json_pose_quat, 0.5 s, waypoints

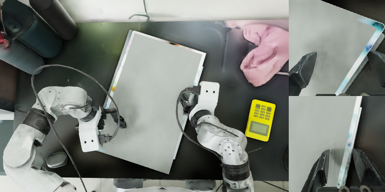R 285 -77 26, 67 23 -71, -4 -94 -35, 38. L 186 145 42, -34 -33 -88, -16 94 -29, 82. Camera 154 -4 847, 15 6 -99, 1 -100 -6
{"right": {"position": [0.285, -0.077, 0.026], "rotation": [0.158, -0.920, 0.083, -0.348], "gripper": 0.038}, "left": {"position": [0.186, 0.145, 0.042], "rotation": [0.185, 0.051, -0.968, 0.160], "gripper": 0.082}}

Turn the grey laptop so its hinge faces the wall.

{"right": {"position": [0.318, -0.025, 0.038], "rotation": [0.245, -0.900, -0.025, -0.359], "gripper": 0.036}, "left": {"position": [0.153, 0.107, 0.052], "rotation": [0.258, 0.136, -0.927, 0.236]}}
